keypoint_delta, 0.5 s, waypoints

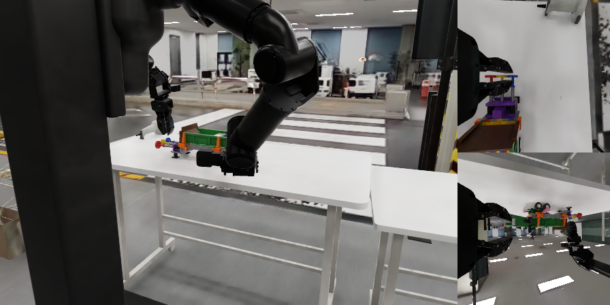R 39 278 1103, 4 -1 100, 2 -100 -1, 41. L -287 317 1483, 8 98 16, 89 0 -46, 20. Camera 412, 0 27 96, 100 0 0

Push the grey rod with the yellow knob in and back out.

R500500500500505500500496500 L486511472495501502503501498
